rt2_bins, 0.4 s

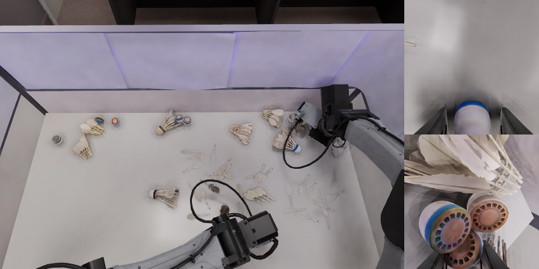R 509 -408 19, 37 -29 -88, 69 -55 47, 28. L 167 -87 11, -1 -11 -99, -94 -34 5, 42. Camera 142 -10 763, 43 -1 -90, -1 -100 0

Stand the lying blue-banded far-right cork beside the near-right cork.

0 125 131 159 128 127 128 197 127 133 148 128 128 128 147
